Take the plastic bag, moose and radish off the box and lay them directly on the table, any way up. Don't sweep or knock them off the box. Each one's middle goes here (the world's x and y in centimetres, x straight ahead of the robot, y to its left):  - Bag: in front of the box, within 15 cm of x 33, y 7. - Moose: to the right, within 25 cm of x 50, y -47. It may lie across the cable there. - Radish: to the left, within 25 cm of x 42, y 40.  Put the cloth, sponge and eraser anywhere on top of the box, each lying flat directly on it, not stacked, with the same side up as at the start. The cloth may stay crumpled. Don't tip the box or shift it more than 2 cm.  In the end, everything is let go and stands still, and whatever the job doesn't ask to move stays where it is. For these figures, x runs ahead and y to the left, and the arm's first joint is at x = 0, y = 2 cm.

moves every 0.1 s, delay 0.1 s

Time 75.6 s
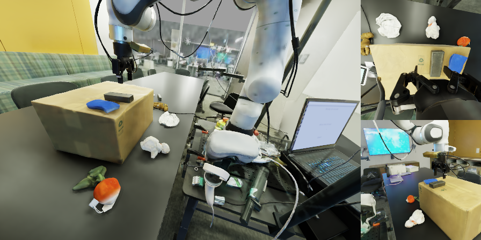C529 R437542400500600499489499401085e549441381

R538517533
R535519533
R534521533
R532521532
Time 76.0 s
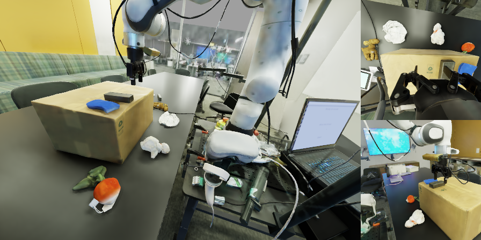C529 R447545410502600499489499401085e554438381

R532523533
R531524533
R529525532
R528526532
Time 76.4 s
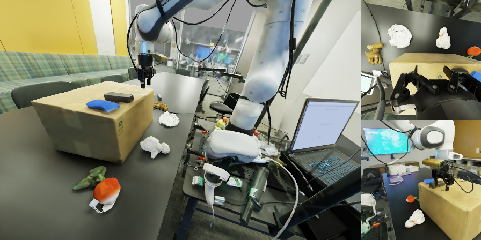C529 R456551420502600499489499401085e557437382

R527528532
R525528532
R524529533501500502500
R522531533501501502500
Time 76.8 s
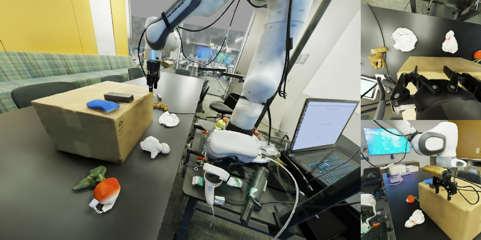C529 R465557430502600499489499401085e558437384

R520532533
R518536534501504502500
R516538535501506501500
R515538534501507501500
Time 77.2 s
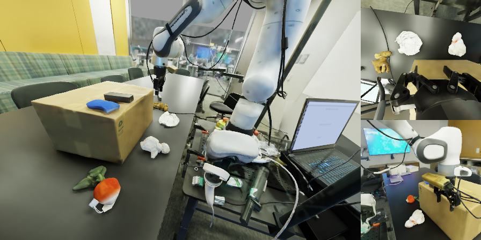C529 R472564440501600499486499401085e557438387

R513540535501507501500
R512541536501508501500
R511540535501508501500
R509541536501508501500
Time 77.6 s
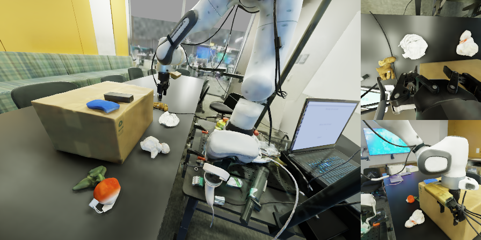C529 R477573449501600499478499403085e554440392

R507542538501508501500
R504541538502507501500
R503542540502508500500
R502542540501508500500
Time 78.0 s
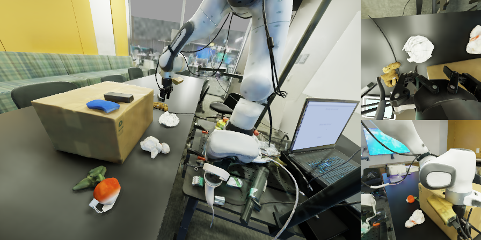C529 R482582458500600499469499405085e550444398

R501541539501508500500
R499533531501506500500
R499530528502504500500
R499526524502503501500
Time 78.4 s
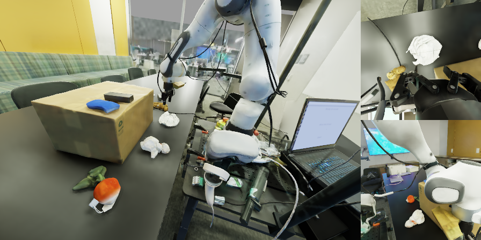C529 R485591467501600498462499408085e546449405

R499524522502503501500
R500522520502503500500
R500521519
R500519517
